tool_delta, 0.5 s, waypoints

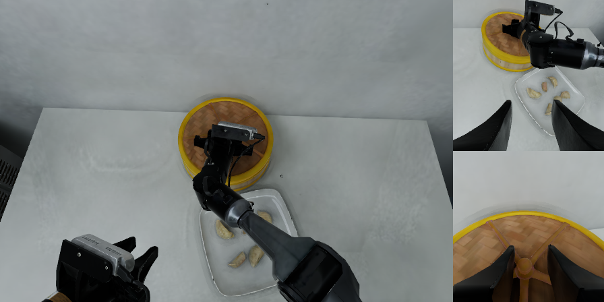R 1 659 381, 18 39 90, 98 -1 -20, 34. L -143 500 59, 46 63 63, 88 -27 -38, 40. Camera 777, 0 90 43, 100 1 0

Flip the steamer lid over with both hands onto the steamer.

R501495488501499500501 L500500500500500500499
